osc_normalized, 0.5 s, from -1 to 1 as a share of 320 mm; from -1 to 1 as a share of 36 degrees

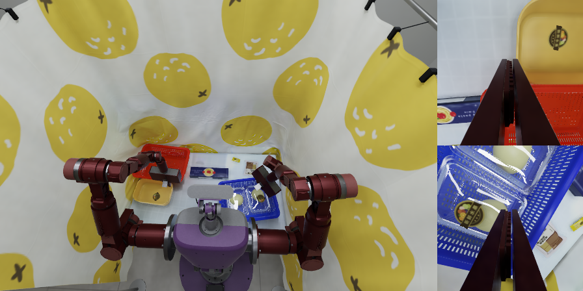R 319 -238 192, 9 25 -96, 78 59 22, 0. L 317 285 185, -9 2 -100, 9 100 1, 0. Camera -116 -42 1310, 54 3 -84, 4 -100 -1

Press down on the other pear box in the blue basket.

[0.000, 0.000, 0.000, 0.000, 0.000, 0.000, 1.00, -0.126, -0.086, -0.072, 0.160, 0.180, -0.058, 1.00]
